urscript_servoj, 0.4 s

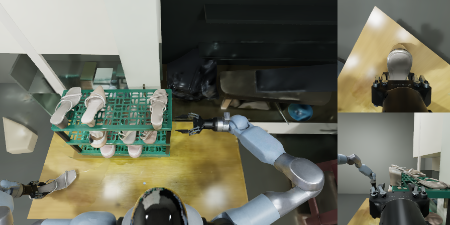R joints -131 -30 82 93 99 24 -60, 460 -58 484, 0 100 0, 100 0 1, 69. L joints 40 0 42 -50 134 27 -57, 215 711 67, 19 -28 -94, 82 58 0, 56. Camera 22 -17 1361, 49 0 -87, 1 -100 1
servoj([-2.2839, -0.5283, 1.4320, 1.6261, 1.7201, 0.4105, -1.0510]) # right
rq_move(85) # right
servoj([0.6915, -0.0018, 0.7356, -0.8673, 2.3327, 0.4711, -0.9944]) # left
rq_move(116) # left

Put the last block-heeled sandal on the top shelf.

rq_move(83) # right
servoj([0.6815, 0.0520, 0.7258, -0.9162, 2.3211, 0.4566, -1.0145]) # left
rq_move(218) # left
